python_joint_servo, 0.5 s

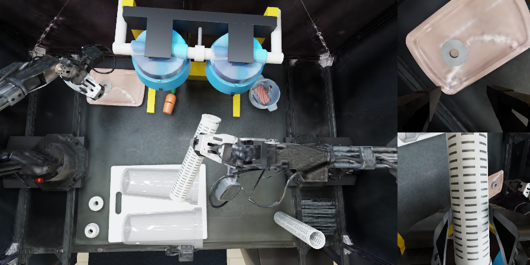R joints -2 -9 10 -10 56 -79, 43 -36 282, 15 53 -83, 12 82 55, 48. L joints 63 -9 39 -2 55 10, 254 334 99, 5 -6 -100, -59 -81 2, 60. Camera -7 0 856, 14 -5 -99, -1 -100 5
right.servo_j([-0.032, -0.160, 0.169, -0.167, 0.981, -1.375])
right.gripper.move(0.048)
left.servo_j([1.098, -0.151, 0.684, -0.040, 0.955, 0.172])
left.gripper.move(0.060)

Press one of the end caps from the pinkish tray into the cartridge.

right.servo_j([-0.018, -0.171, 0.204, -0.165, 0.951, -1.286])
right.gripper.move(0.030)
left.servo_j([1.117, 0.058, 0.551, -0.016, 0.939, 0.092])
left.gripper.move(0.061)
